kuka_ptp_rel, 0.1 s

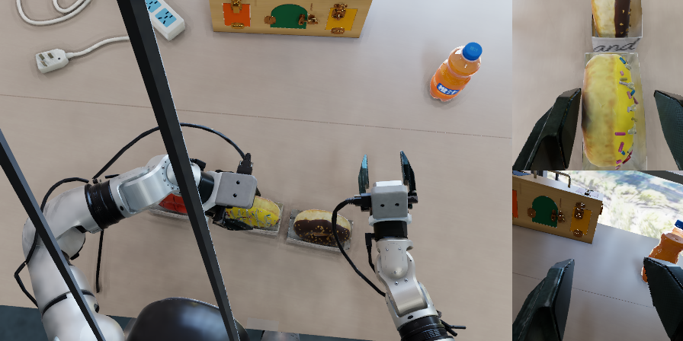R joints -31 -67 42 -6 55 -13 -18, 387 -180 153, 97 26 -3, 26 -94 23, 52. L joints -65 54 -53 -10 -42 39 -47, 270 7 85, 2 -72 -69, -100 -4 0, 55. Camera 94 -48 917, 28 7 -96, 25 -97 0

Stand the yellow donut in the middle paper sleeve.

R: GRIP(52.2)
L: PTP_REL {A1 -0.31, A2 2.16, A3 0.89, A4 -0.65, A5 -0.74, A6 -0.15, A7 -1.42}
L: GRIP(56.2)
